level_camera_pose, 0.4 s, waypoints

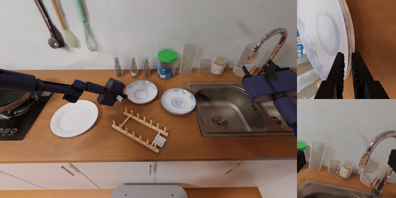R 424 319 471, -1 -11 99, 96 -29 -3, 82. L -144 614 593, 58 70 41, -57 71 -40, 7. Base. Head 0 47. Camera 672, 0 73 68, 100 0 0
R606580368499489599596471497082 L464654398558570541443571460007 B500500500 E500500

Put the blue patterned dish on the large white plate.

L466656400559570540443572460007 B500500501
